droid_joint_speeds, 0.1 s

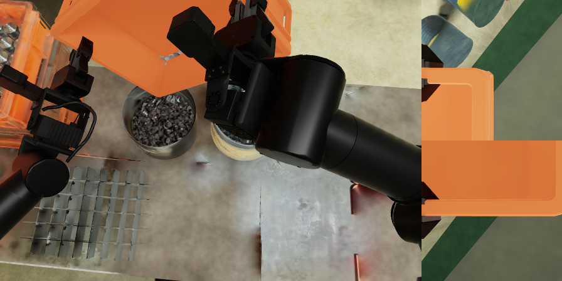R joints -87 -20 68 -96 -80 61 -74, 635 -29 568, 99 -10 -4, -5 -76 65, 11. L joints -51 61 -69 -96 110 -25 15, 663 324 371, 99 -10 -5, -5 -76 65, 11. Camera 279 23 960, 27 1 -96, 3 -100 0

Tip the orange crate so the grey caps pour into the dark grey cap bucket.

[0.00, 0.01, 0.01, 0.00, 0.00, -0.01, -0.01, 1.00, -0.01, 0.01, -0.01, 0.00, 0.01, 0.01, -0.01, 1.00]
